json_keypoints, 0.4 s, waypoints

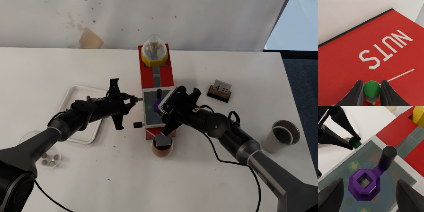R 371 -41 210, 59 56 -57, 77 -61 19, 57. L 428 79 142, 60 -51 -62, 76 10 65, 19. Camera -5 -18 854, 50 0 -86, 2 -100 1
{"right": {"points": [300.2, -108.9, 279.4, 341.7, -17.5, 203.2, 401.1, -65.1, 217.8]}, "left": {"points": [357.0, 140.9, 216.1, 443.3, 81.2, 154.7, 413.5, 77.3, 129.2]}}

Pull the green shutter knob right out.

{"right": {"points": [344.7, -112.7, 328.0, 388.7, -10.3, 264.7, 454.1, -70.6, 276.2]}, "left": {"points": [354.4, 158.8, 215.8, 439.1, 98.9, 153.2, 413.1, 95.5, 130.7]}}
